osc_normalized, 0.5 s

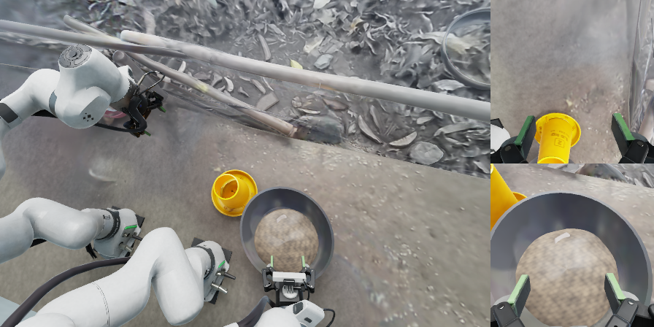R 134 -499 194, 71 25 -66, 34 -94 1, 91. L 410 48 309, 0 0 -100, 99 -17 0, 91. Camera 212 -471 1031, 20 23 -95, 32 -93 -16

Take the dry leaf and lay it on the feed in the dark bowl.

done
